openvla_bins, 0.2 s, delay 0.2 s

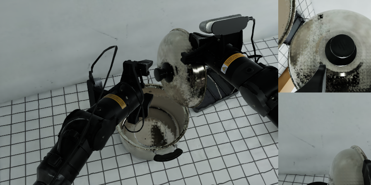R 130 -127 619, -39 -55 74, 92 -25 30, 2. L 18 -28 619, 48 -43 77, -3 -88 -47, 80. Camera 834, 0 -54 -84

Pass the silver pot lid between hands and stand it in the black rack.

141 109 133 127 132 122 0 122 133 118 126 125 129 203
